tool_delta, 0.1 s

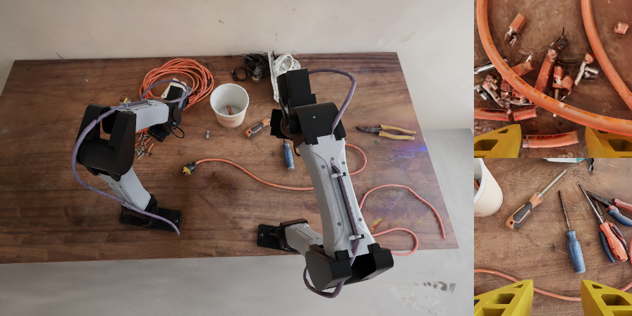R 136 572 305, 8 89 45, 99 -1 -15, 33. L -295 808 422, -50 83 24, 44 1 90, 45. Camera 826, 0 94 35, 100 0 0

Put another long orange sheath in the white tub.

R500500500500500500501 L498500501500500500484
